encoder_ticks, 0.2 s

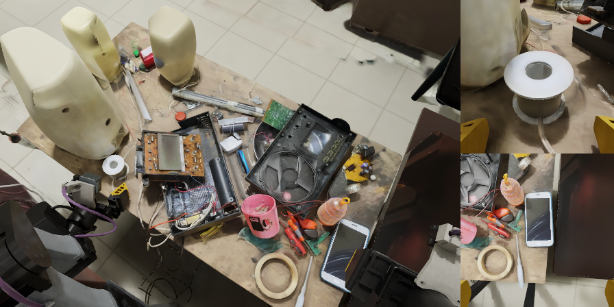R joints -13 78 97 -83 -7 -11, 277 -201 299, 45 2 -89, 1 -100 -2, 93. L joints 71 109 17 59 53 26, 227 402 29, 93 21 -32, 22 -98 0, 75. Camera 150 0 757, 37 20 -90, 48 -88 0
1905,2930,3154,1099,1972,1922,93,2852,3283,2245,2722,2656,2349,75

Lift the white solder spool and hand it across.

1905,2930,3154,1099,1972,1922,93,2840,3308,2253,2749,2644,2339,70
